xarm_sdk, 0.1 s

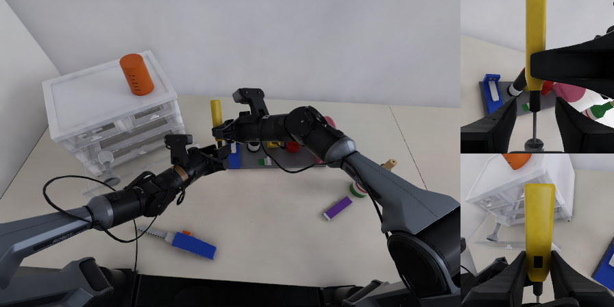R 355 42 253, 32 78 -54, 59 -61 -52, 26. L 319 44 220, 76 -55 -33, -33 -78 54, 43. Camera 3 -2 709, 53 3 -85, 7 -100 1
right.set_servo_cartesian([355.0, 42.4, 252.7, -136.0, -41.2, 11.6])
right.set_gripper_position(222)
left.set_servo_cartesian([318.5, 43.6, 220.0, 121.9, -50.8, 28.5])
left.set_gripper_position(374)

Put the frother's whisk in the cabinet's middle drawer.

right.set_servo_cartesian([354.9, 42.5, 252.7, -135.9, -41.1, 11.5])
right.set_gripper_position(0)
left.set_servo_cartesian([325.7, 42.1, 218.8, 121.2, -50.8, 29.5])
left.set_gripper_position(365)
